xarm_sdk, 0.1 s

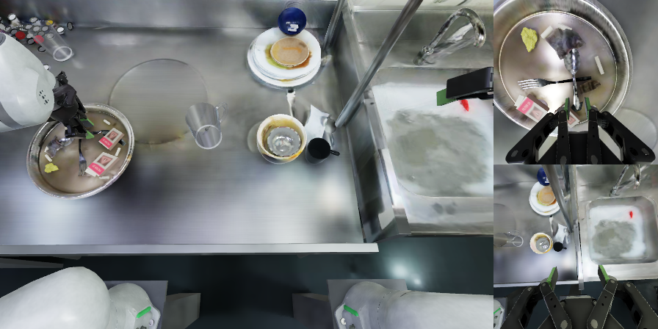R 343 -362 379, 47 1 -89, -2 -100 -2, 88. L 512 501 37, 9 5 -100, 98 20 9, 35. Camera 74 3 699, 43 -1 -90, -1 -100 0
right.set_servo_cartesian([343.2, -362.2, 378.8, -178.9, -27.7, -1.5])
right.set_gripper_position(850)
left.set_servo_cartesian([512.1, 500.6, 36.9, 174.7, -1.6, 101.5])
left.set_gripper_position(344)

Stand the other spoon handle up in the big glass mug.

left.set_servo_cartesian([515.4, 500.3, 33.0, 174.0, -2.1, 102.2])
left.set_gripper_position(345)
